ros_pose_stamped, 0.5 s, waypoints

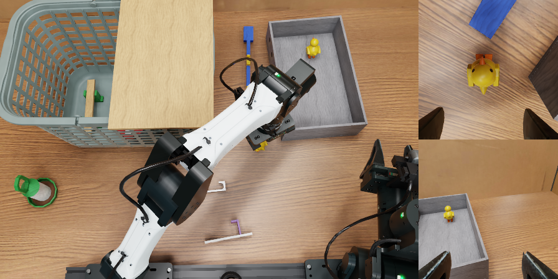R 234 -302 225, 96 -22 -16, -22 -97 0, 54. L 315 -72 97, 1 -2 -100, 47 -88 2, 60. Camera 21 35 895, 34 3 -94, -2 -100 -4
right_pose: {position: {x: 0.2341, y: -0.3023, z: 0.2252}, orientation: {x: 0.756, y: -0.086, z: 0.645, w: 0.071}}
right_gripper: {position: 0.0543}
left_pose: {position: {x: 0.3151, y: -0.0724, z: 0.0966}, orientation: {x: 0.970, y: 0.245, z: 0.002, w: 0.009}}
left_gripper: {position: 0.0597}

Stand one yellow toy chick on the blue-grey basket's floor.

right_pose: {position: {x: 0.2343, y: -0.3023, z: 0.2246}, orientation: {x: 0.757, y: -0.086, z: 0.644, w: 0.071}}
right_gripper: {position: 0.0550}
left_pose: {position: {x: 0.3156, y: -0.0683, z: 0.0912}, orientation: {x: 0.968, y: 0.253, z: -0.005, w: 0.002}}
left_gripper: {position: 0.0598}
